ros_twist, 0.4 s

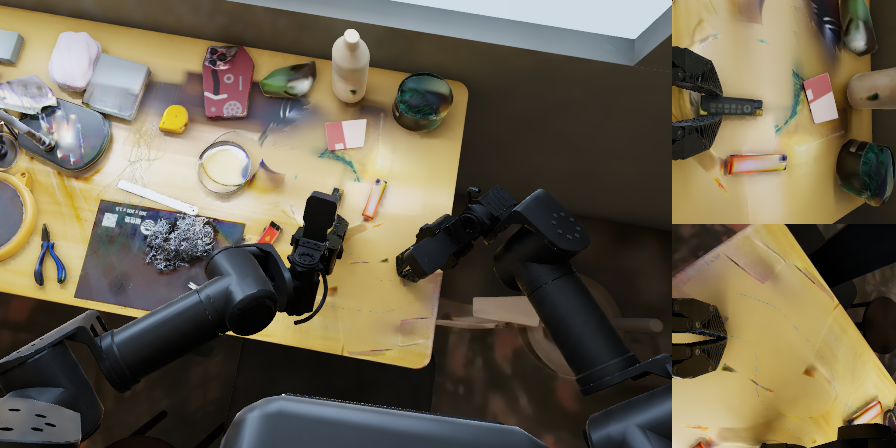R 286 -83 15, -34 34 -88, 69 72 1, 0. L 367 77 15, 61 -6 -79, -10 -99 0, 21. Camera 179 31 928, 19 3 -98, 17 -98 0

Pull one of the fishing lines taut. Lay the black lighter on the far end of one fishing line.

right_twist: {linear: {x: 0.059, y: -0.009, z: 0.018}, angular: {x: -0.01, y: 0.00, z: 0.00}}
right_gripper: {position: 0.000}
left_twist: {linear: {x: -0.047, y: -0.073, z: 0.076}, angular: {x: 0.00, y: 0.00, z: 0.00}}
left_gripper: {position: 0.000}
